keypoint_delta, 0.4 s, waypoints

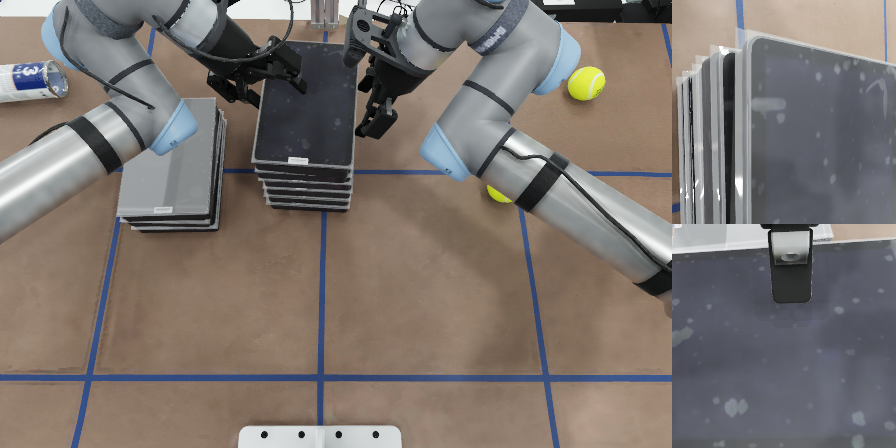R 51 626 437, -40 92 4, 9 0 100, 88. L -75 599 444, 58 81 -5, 81 -58 -6, 88. Camera 793, 2 94 35, 100 -2 0

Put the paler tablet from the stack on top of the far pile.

R509476497500498503498499494 L482479501500498498501499499
